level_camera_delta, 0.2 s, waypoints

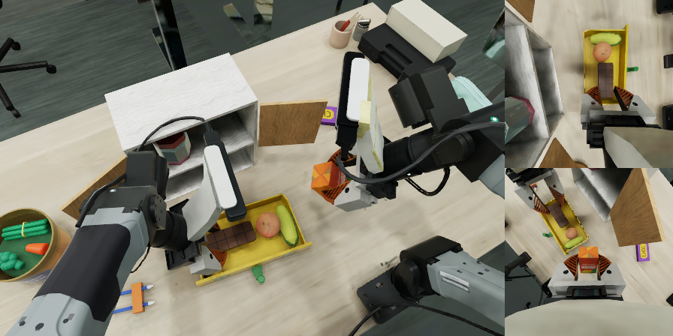R 146 514 241, -55 82 12, 21 0 98, 49. L -75 601 149, 43 90 9, 28 -4 -96, 42. Camera 659, 0 89 46, 100 0 0

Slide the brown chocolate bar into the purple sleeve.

R500500500500500500494 L500486509505500499485
